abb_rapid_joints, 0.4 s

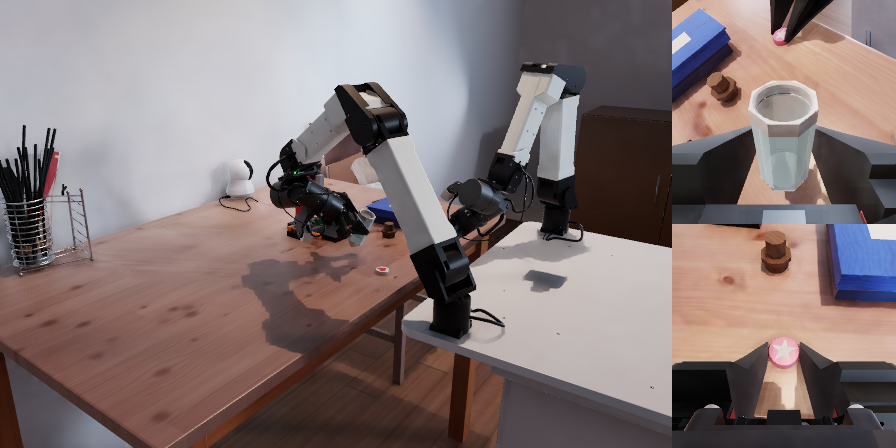R joints 68 97 30 1 44 55, 212 -78 12, 75 4 -66, 6 -100 1, 29. L joints -14 125 90 -71 52 -46, 317 84 73, -36 -73 -58, -74 60 -30, 37. Camera -343 1109 502, 55 -77 -33, -81 -58 1
T_ROB_R: MoveAbsJ [68.3,97.5,30.0,1.3,43.7,54.6], vmax, fine, tool0;
T_ROB_R: g_MoveTo 28.9;
T_ROB_L: MoveAbsJ [-14.1,125.3,90.5,-71.4,52.4,-46.4], vmax, fine, tool0;
T_ROB_L: g_MoveTo 36.9;

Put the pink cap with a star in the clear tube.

T_ROB_R: MoveAbsJ [68.3,92.9,32.0,-5.3,43.7,54.7], vmax, fine, tool0;
T_ROB_R: g_MoveTo 0.0;
T_ROB_L: g_MoveTo 0.0;
